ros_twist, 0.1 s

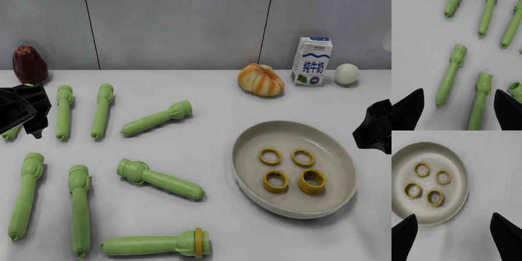R 289 -257 176, 52 7 -85, 28 -96 9, 81. L 276 225 159, 43 19 -88, 50 -87 5, 75. Camera 10 -10 429, 73 -1 -68, 0 -100 1

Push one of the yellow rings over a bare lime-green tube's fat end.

right_twist: {linear: {x: 0.045, y: 0.046, z: -0.040}, angular: {x: -0.08, y: 0.26, z: 0.11}}
right_gripper: {position: 0.078}
left_twist: {linear: {x: 0.022, y: -0.079, z: -0.024}, angular: {x: -0.15, y: 0.18, z: 0.25}}
left_gripper: {position: 0.071}
